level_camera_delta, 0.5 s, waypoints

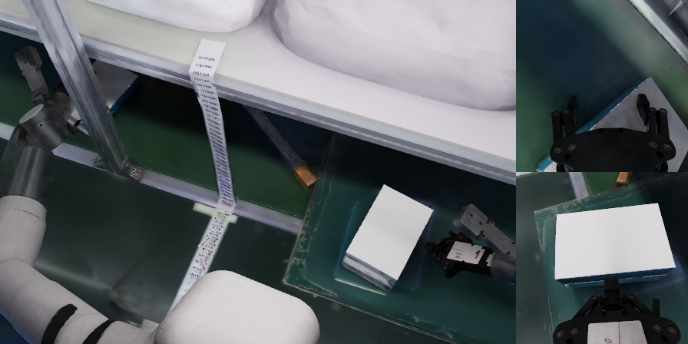R 328 1159 391, -66 62 42, 56 3 83, 0. L -421 1249 832, -1 55 84, 86 -43 29, 70. Camera 1279, 0 90 43, 100 0 0

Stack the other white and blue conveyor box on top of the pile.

R474491522497506505500 L529496492498511498500
